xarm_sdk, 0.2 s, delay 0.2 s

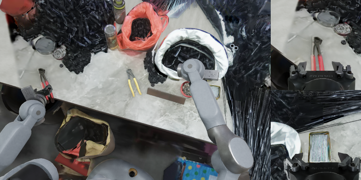R 686 -161 113, 28 -41 -87, -95 -27 -17, 90. L 299 626 84, 47 52 -71, 75 -66 0, 68. Camera 160 -7 1143, 31 16 -94, 46 -89 0
right.set_servo_cartesian([685.7, -160.9, 113.3, -168.7, -27.4, -79.2])
right.set_gripper_position(753)
left.set_servo_cartesian([298.8, 626.4, 84.4, 179.8, -44.6, 48.5])
left.set_gripper_position(570)

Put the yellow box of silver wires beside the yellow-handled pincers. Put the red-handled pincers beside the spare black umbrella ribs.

right.set_servo_cartesian([699.2, -180.6, 74.5, -168.7, -27.4, -79.6])
right.set_gripper_position(761)
left.set_servo_cartesian([320.5, 654.5, 44.6, 179.4, -44.9, 50.8])
left.set_gripper_position(569)
